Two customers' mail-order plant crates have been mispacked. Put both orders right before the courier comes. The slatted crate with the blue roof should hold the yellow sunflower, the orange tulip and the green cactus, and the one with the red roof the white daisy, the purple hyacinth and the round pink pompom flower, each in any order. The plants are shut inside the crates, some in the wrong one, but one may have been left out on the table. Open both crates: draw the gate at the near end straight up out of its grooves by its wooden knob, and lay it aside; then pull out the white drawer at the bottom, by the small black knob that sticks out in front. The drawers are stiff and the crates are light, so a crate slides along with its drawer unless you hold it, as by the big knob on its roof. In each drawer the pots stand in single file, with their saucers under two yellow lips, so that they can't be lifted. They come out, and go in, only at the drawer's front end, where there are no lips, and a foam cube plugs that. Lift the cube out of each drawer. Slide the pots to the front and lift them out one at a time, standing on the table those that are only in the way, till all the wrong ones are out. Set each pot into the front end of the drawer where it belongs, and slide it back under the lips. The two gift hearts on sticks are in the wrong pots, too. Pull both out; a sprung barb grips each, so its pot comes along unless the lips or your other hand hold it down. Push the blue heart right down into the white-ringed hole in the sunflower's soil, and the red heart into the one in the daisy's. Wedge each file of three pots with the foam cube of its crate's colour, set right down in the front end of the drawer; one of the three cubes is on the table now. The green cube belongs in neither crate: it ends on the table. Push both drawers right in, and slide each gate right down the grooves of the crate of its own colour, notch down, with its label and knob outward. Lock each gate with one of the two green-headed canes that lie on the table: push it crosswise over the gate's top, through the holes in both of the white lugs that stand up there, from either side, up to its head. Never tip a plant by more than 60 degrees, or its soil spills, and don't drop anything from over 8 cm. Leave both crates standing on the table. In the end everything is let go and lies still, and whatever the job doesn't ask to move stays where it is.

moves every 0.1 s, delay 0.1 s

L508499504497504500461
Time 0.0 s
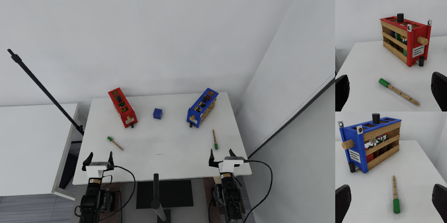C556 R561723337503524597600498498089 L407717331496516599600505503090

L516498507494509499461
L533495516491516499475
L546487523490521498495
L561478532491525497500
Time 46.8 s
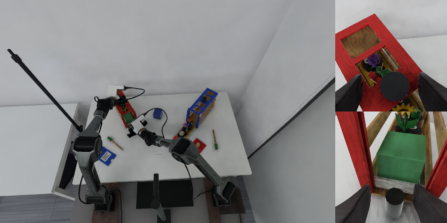C556 R432753394437540566572499570046 L415721422504571570600499495060

R503505503 L503497500
R503504502 L503498500
R502503502 L502498500
R502502501
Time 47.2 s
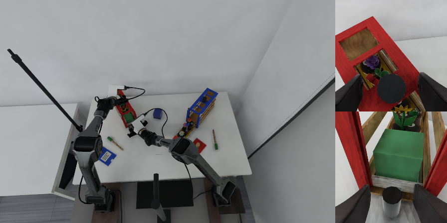C556 R432754395437541566572500569046 L416721422504571571600499495060

hold
hold
hold
R500500500500500500460 L499500499501500500460
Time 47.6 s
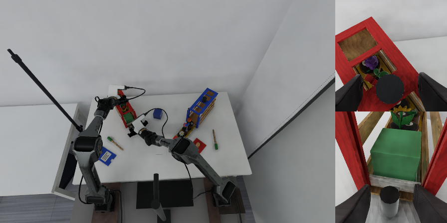C556 R433754395437541566573500569046 L416721422504570571600499494060

R500500500500500500460 L499500499501500500460
R500500499500500499469 L499499499500500500460
R500500500500500500483 L499498500500500500475
R500500500500500500483 L500498500500500500475
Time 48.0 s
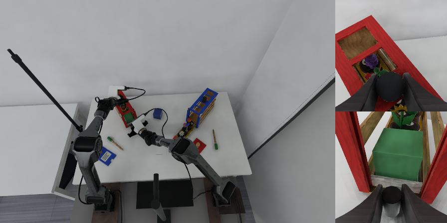C556 R432754395437541566573500569018 L416721422504570571600500494026

R500500500500500500483 L500498500500500500475
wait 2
R503501491
R507501482499499500490
R514502469
R518503459 L499499501
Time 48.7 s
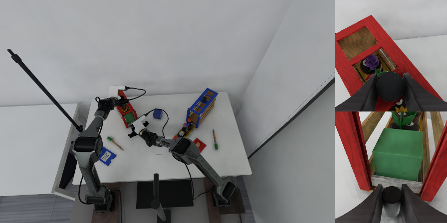C556 R434754393438541567573500568018 L417721421505571571600499494026

R521505452 L497499502
R523505449 L497499502
R524505448 L497499502
R524505449 L497499502
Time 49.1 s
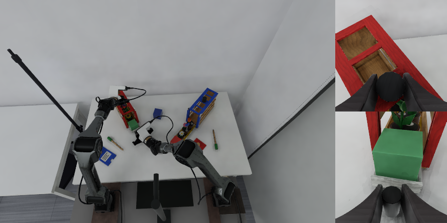C556 R443754380438541567573500568018 L417721421505571570600499494027

R524506449 L497499502
R525506450 L498499502
R525506451 L498499502
R524506451499499499490 L498499502
